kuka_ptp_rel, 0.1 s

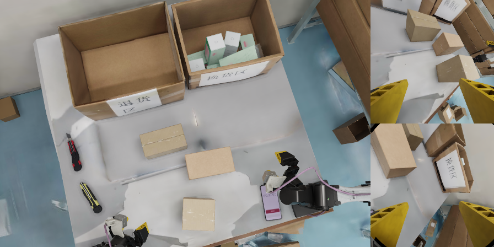R joints 76 57 65 -60 46 -17, 170 -289 298, 80 24 -55, 60 -35 72, 94. L joints -80 33 44 -50 -23 -57, 96 290 238, 50 -64 -58, -38 -76 52, 94. Camera 175 63 1568, 18 -5 -98, -27 -96 0

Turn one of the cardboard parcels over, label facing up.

R: PTP_REL {A1 2.68, A2 1.18, A3 -0.46, A4 0.83, A5 1.69, A6 -0.12}
L: PTP_REL {A1 -3.25, A2 -0.38, A3 -1.55, A4 1.83, A5 -2.06, A6 -1.24}
